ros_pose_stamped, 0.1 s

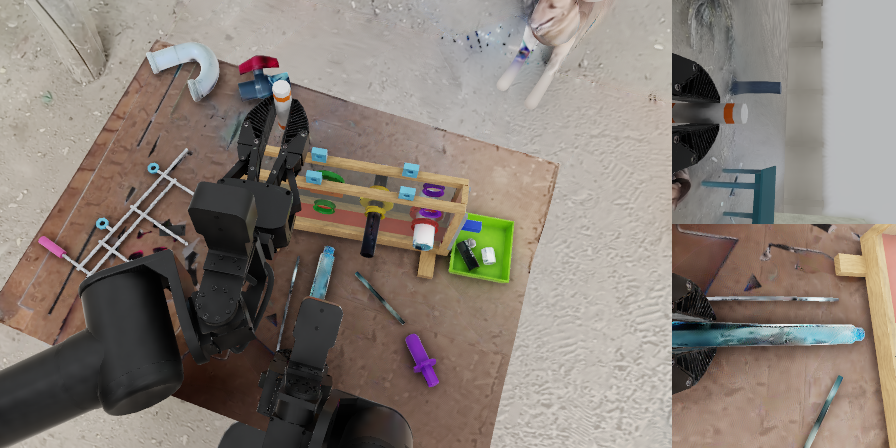R 258 105 22, 40 18 -90, 14 -98 -14, 22. L 470 199 309, 98 19 -2, 19 -98 0, 18. Camera 151 5 845, 37 15 -92, 37 -93 0
right_pose: {position: {x: 0.2582, y: 0.1047, z: 0.0223}, orientation: {x: -0.973, y: -0.055, z: -0.208, w: 0.082}}
right_gripper: {position: 0.0218}
left_pose: {position: {x: 0.4697, y: 0.1993, z: 0.3089}, orientation: {x: -0.711, y: -0.068, z: -0.697, w: 0.065}}
left_gripper: {position: 0.0180}

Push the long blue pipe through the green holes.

right_pose: {position: {x: 0.2578, y: 0.1036, z: 0.0351}, orientation: {x: -0.972, y: -0.053, z: -0.206, w: 0.096}}
right_gripper: {position: 0.0000}
left_pose: {position: {x: 0.4686, y: 0.1992, z: 0.2827}, orientation: {x: -0.713, y: -0.068, z: -0.695, w: 0.065}}
left_gripper: {position: 0.0000}
